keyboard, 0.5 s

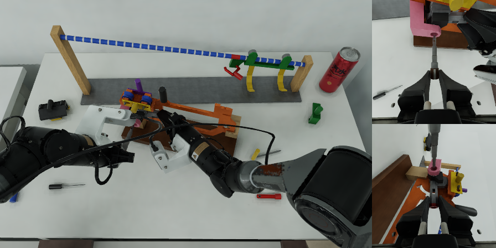R -59 577 353, -64 15 75, -19 -98 3, 18. L -163 583 255, 28 90 32, 94 -21 -26, 18. Camera 705, -1 87 50, 100 1 0

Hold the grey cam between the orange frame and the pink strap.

R> f1 x14 L> d5 r3 w18 x14
